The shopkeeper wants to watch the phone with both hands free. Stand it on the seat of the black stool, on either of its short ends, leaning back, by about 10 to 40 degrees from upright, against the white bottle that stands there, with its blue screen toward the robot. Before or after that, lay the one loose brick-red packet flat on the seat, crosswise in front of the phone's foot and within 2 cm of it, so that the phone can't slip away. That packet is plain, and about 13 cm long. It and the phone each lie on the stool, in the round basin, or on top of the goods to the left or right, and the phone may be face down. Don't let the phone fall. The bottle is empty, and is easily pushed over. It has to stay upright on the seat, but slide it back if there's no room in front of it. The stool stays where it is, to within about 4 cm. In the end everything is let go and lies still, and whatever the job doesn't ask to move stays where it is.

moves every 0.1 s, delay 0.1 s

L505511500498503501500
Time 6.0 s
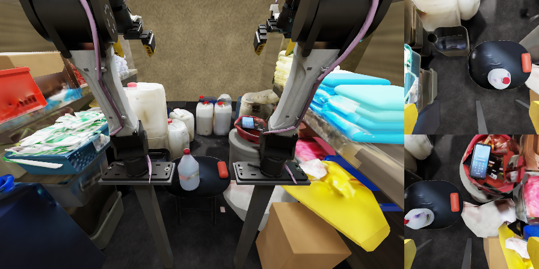C532 R562511399500586550600501498095 L441512399501588548600500499094

L509521501497507502500
L514533501496511503500
L516535502497513504500
L516531503499514505500
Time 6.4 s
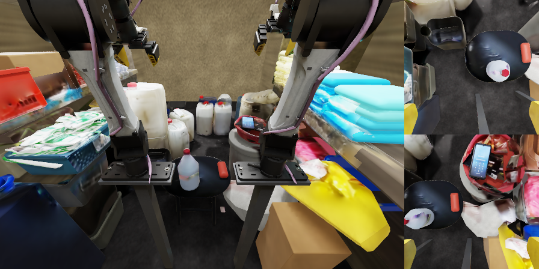C532 R562511399500586550600501498095 L445523398504592539600499491094

L516530505500515505500
L516531506501515505500
L516534505500515505500
L511523505502512505500
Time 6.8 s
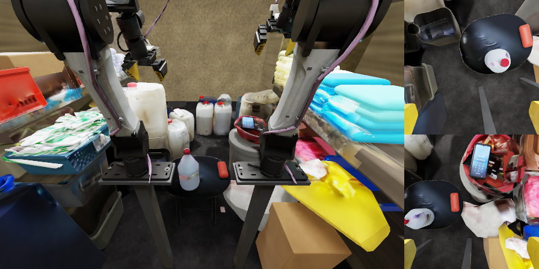C532 R562511399500586550600501498095 L450536397507594532597501476094

L511522506502512505500
L513525507501512505500
L516534505499514505500
L512527504499511503500
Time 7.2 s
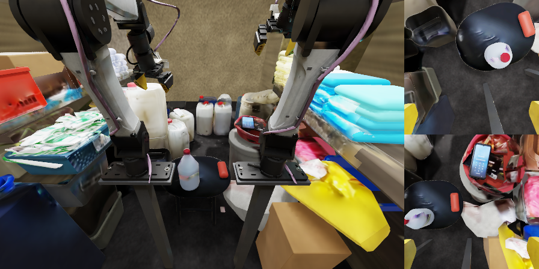C532 R562511399500586550600501498095 L455546397507595529593504464094

L512529505499511503500
L513532507498513504500
L517539505497515504500
L513531504497512504500
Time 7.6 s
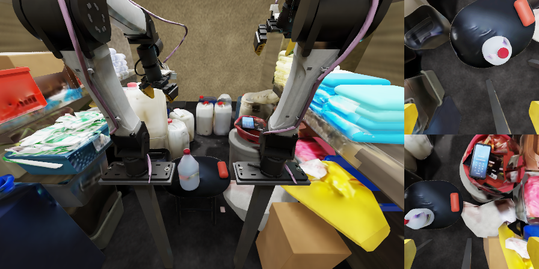C532 R562511399500586550600501498095 L459556398507597524588505453094

L513531504498512503500
L514531506498513504500
L517540504496514504500
L513532503497511503500
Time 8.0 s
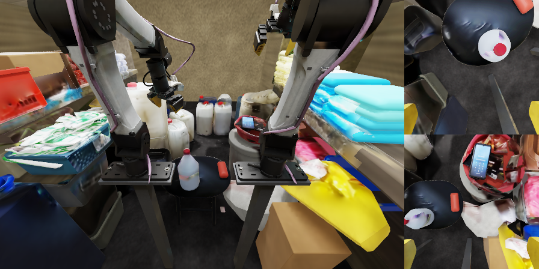C532 R562511399500586550600501498095 L464567398507598518581505442094

L512532503498511503500
L514532504498513503500
L517540503496515504500
L513533501496512503500
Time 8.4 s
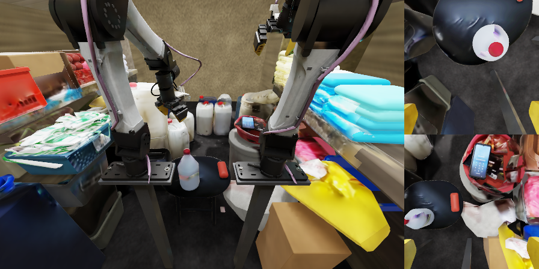C532 R562511399500586550600501498095 L469578398506599512573504432094

L512532501497512503500
L514532502497513503500
L516538501496514504500
L513534498495512504500
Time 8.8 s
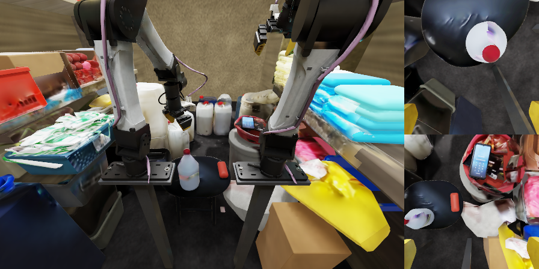C532 R562511399500586550600501498095 L473588399504600507564503424094

L510528499497510503500
L508523500498509502500
L508522499497508502500
L507520497497508502500
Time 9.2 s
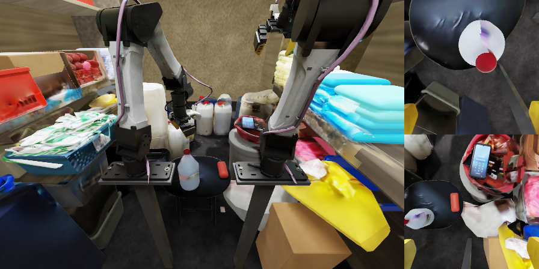C532 R562511399500586550600501498095 L476596399502600504558502418094

L506517497497507502500
L505513499498506502500
L503509499498504502500
L503508499498504502500
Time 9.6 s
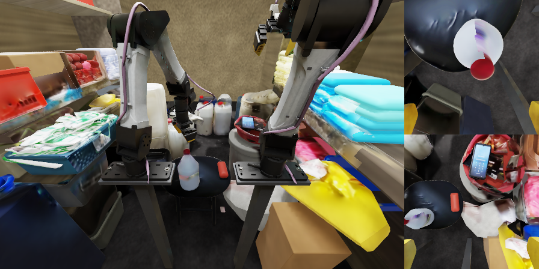C532 R562511399500586550600501498095 L478601398501600501553501415094

L504507500499504501500
L504509501498504501500
L504510500498504501500
L503507500498504501500
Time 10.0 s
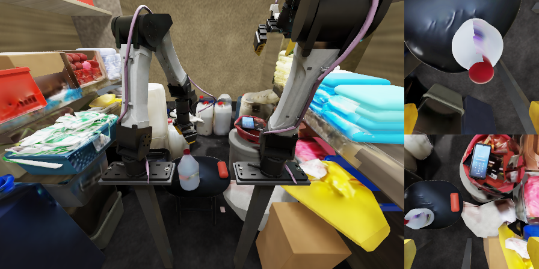C532 R562511399500586550600501498095 L478603398500600501551500414094

L503504499499503501500
L502501500
L502501499
L501501499
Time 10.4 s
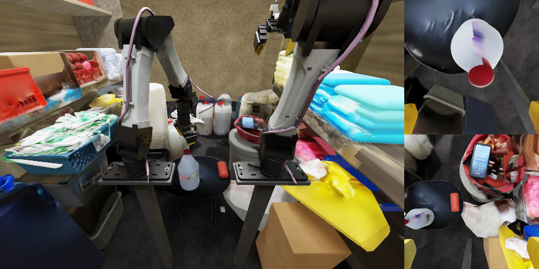C532 R562511399500586550600501498095 L479604398500600501550501414094

L501501499
hold
L500501498
L499501497
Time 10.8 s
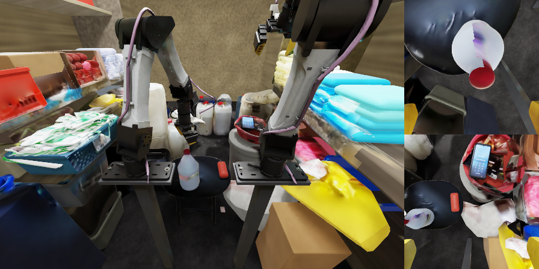C532 R562511399500586550600501498095 L479604399500600501549501413094

L499501498
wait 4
L500508497
L501517495
L502526494
L502530493
